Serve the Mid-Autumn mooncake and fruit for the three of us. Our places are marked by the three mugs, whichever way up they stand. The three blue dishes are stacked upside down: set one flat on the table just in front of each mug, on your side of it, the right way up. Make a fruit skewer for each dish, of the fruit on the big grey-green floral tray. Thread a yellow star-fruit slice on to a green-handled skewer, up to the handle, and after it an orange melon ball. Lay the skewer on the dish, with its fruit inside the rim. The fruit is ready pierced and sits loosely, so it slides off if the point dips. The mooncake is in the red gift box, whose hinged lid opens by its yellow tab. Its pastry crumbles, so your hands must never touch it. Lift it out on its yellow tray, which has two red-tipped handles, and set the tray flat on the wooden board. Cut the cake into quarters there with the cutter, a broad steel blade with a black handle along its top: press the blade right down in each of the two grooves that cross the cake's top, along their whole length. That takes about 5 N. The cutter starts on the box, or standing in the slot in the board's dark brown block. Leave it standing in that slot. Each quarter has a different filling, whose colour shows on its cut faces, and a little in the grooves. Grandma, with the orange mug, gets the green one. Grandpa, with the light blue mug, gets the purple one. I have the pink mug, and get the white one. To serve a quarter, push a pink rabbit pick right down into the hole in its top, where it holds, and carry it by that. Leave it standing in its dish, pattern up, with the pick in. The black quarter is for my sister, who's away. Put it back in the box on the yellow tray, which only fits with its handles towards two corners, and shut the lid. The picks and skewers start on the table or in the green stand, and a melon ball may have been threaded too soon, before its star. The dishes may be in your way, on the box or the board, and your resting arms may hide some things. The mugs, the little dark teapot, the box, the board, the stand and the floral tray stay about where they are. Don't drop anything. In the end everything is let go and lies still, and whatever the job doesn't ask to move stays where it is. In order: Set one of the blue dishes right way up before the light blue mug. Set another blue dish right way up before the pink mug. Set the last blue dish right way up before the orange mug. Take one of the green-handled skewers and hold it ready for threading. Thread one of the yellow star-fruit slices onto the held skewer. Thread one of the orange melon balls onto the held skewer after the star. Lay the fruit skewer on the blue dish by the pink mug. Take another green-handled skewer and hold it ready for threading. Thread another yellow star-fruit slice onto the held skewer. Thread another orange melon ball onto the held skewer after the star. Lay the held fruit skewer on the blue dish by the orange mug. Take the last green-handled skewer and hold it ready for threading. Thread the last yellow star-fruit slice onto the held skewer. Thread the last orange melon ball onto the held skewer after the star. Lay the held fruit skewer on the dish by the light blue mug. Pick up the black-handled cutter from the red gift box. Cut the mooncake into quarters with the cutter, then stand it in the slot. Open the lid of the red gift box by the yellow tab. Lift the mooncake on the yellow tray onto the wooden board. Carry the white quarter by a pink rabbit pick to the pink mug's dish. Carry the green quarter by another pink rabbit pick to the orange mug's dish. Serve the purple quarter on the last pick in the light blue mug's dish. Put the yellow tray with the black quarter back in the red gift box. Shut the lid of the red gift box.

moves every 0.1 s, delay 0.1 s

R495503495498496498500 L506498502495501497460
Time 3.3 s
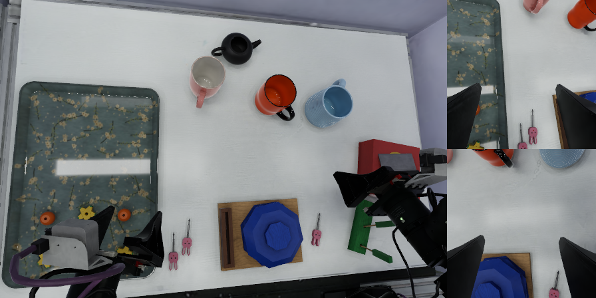C576 R594629259485562577596527497083 L487623243521535591592463493083

R491506490496491496500 L512497504491501493460
R481512481492482491500 L523495509482503487469
R473516474490475487500 L533491511476504481495
R466520467487467484500 L542490513469505475500
R464521463485464482500 L548492510463506472500
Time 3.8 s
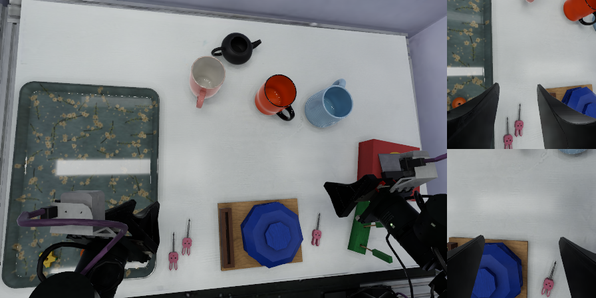C576 R588634252478570568598517513082 L493623249528551582587450501041

R464522460484461481500 L551493507460506469500
R464523458484460480500 L553493503458507468500
R465524456483460480500 L554489500458507467500
R467523455483460480500 L555487499458507467500
R470521458484462481500 L556486498456507467500
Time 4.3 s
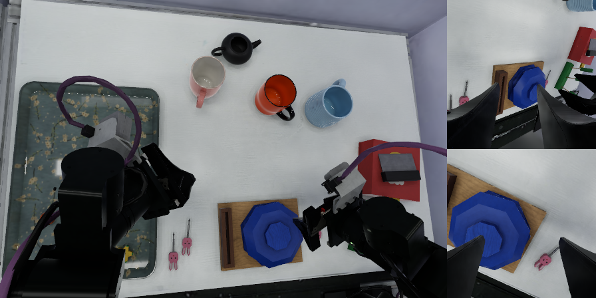C576 R573643238471587539583502556082 L510623258553569550566430527041

R474520460485464482500 L556485496455507467500
R481515466488471485500 L555481496455507466500
R486511472490476488500 L554479496455507466500
R494505482493485492500 L553476497454507466500
R499500490496491496500 L552474498454507466500
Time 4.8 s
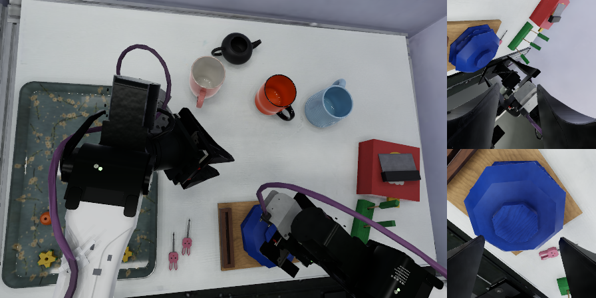C576 R564650226478596517558499581082 L528623264578561513543432559041

R502498494497496498500 L549472498455507466500
R501498496498497499500 L545470498457507467500
R500497496 L536469498463506472500
R500497497 L528468500470505476500
R500498497 L517470499481504482500
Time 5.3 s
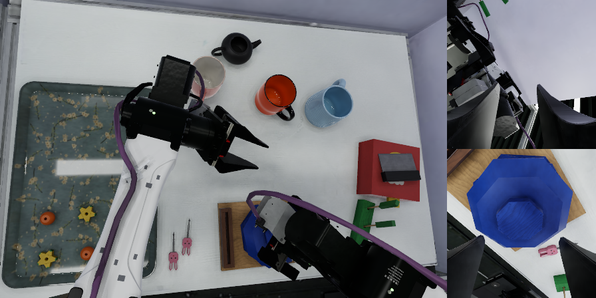C576 R564650226479597515556499583082 L544622267593534487529454584041

R500499498 L509473498488503486500
L504478498493502490500
L503481497495502492500
L502484496496502493500
L502486495497502493500
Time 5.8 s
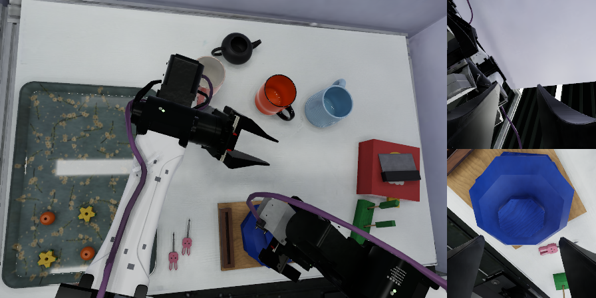C576 R564649225479597514555500583082 L546618267595526485525459588041

L502487495498502494500
L501490495499502496500
L500494495
L500496496
L499498497
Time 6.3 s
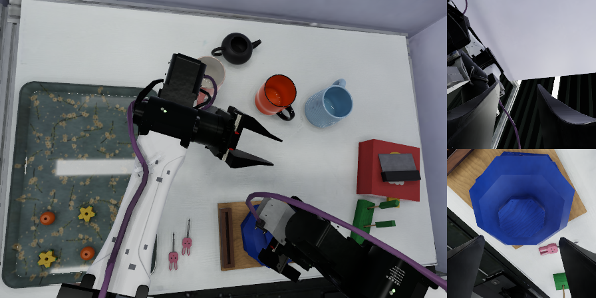C576 R564649225479597514555500583082 L546615267596521483525459588041

L499499498
L499499498
hold
hold
hold
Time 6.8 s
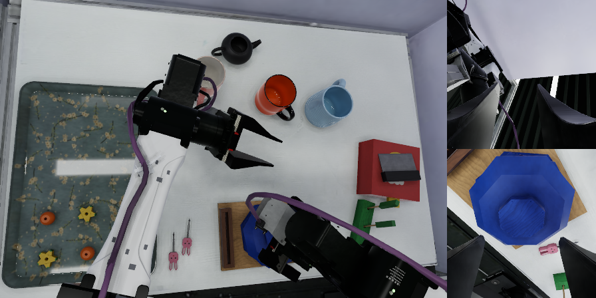C576 R564649225479597514555500583082 L546615266596521482525461589041

hold
hold
R500507500
R499514500
R500525500
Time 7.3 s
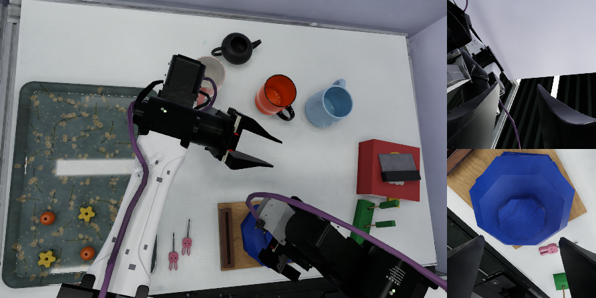C576 R564650225479597514555500583082 L546615266596521482525460588041

R501534499500499500500
R501533500
R499528502
R497516503
R497510502
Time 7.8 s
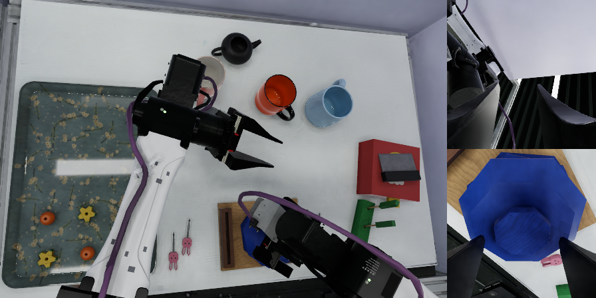C576 R565659225480597513555500584082 L546615266596521482525459588041

R499506501
R501505500
R502506499
R503506498
R503505498
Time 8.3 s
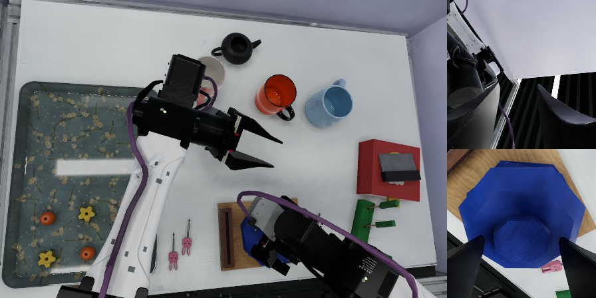C576 R564660225478597514555500584082 L546615266596521482525459588041

R502503499
hold
hold
hold
R500500500500500500460
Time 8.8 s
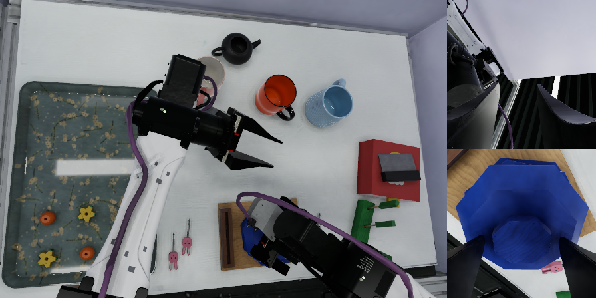C576 R564661225479597514554500584082 L546615266596521482525459588041

R500500500500500500460
R500500500499500500460
R501500499499500499460
R501500499499500499460
R500500499499500499460
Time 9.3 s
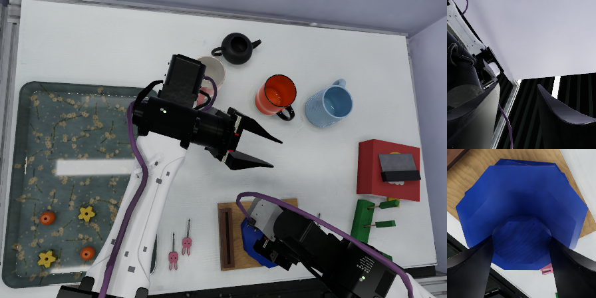C576 R564661225479597514554500584060 L546615266596521482525459588041

hold
hold
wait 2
R501488499
R501477499
R502460503509499505490
